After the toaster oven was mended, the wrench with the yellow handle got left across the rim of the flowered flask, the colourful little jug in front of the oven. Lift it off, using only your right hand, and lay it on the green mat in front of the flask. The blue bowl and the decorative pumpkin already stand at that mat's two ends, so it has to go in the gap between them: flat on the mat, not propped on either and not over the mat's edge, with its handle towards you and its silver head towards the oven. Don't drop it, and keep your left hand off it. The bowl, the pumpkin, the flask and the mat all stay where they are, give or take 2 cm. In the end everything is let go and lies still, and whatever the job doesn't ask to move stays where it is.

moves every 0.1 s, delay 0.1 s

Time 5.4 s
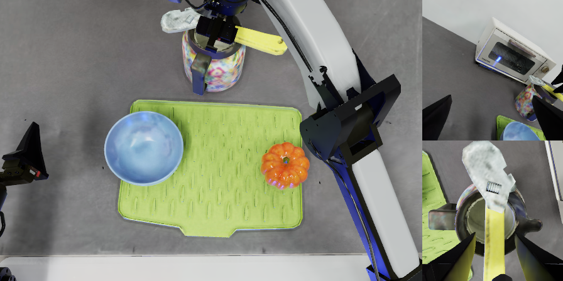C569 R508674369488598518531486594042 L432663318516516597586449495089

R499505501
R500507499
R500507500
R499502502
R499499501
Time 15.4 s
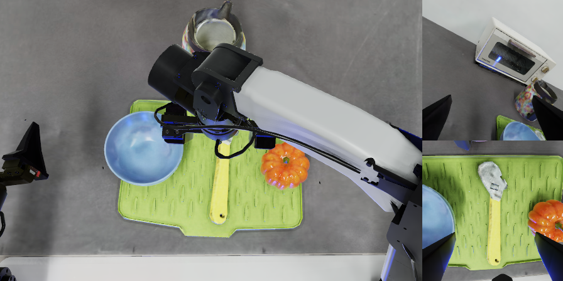C569 R509680321506598517600495493087 L432663318516516597586449495089

R504498499
R503498499
R502498500
R501498501
hold
hold
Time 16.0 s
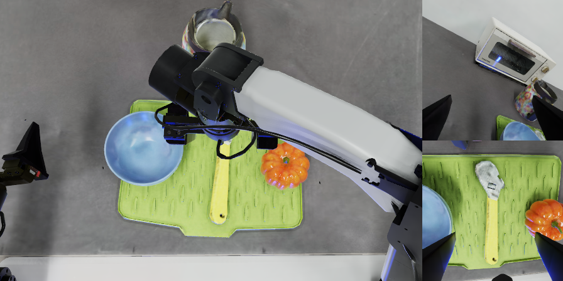C569 R510679320507598517600494494087 L432663318516516597586449495089

hold
hold
hold
hold
hold
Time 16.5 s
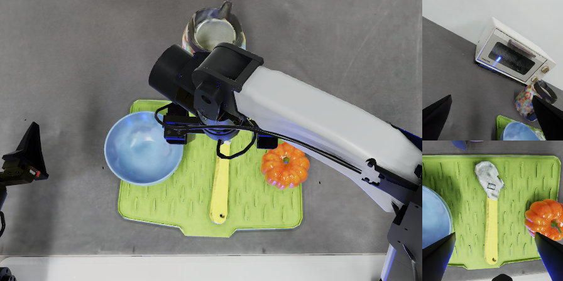C569 R510679320507598517600494494087 L432663318516516597586449495089

hold
hold
hold
hold
hold
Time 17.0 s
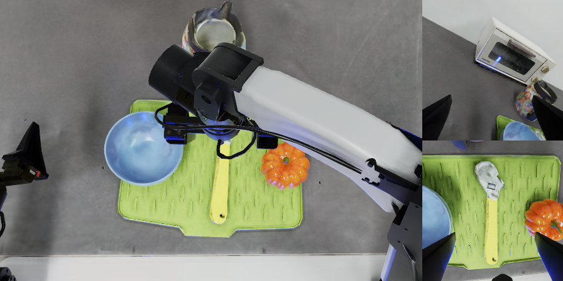C569 R510679320507598517600494494087 L432663318516516597586449495089

hold
hold
hold
hold
hold
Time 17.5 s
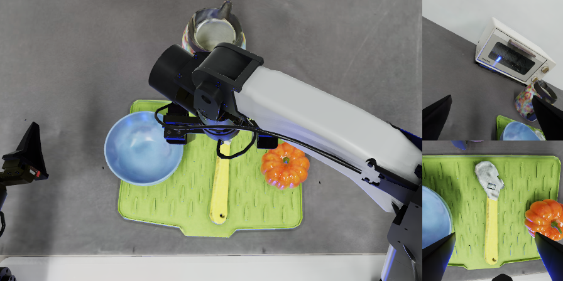C569 R510679320507598517600494494087 L432663318516516597586449495089

done
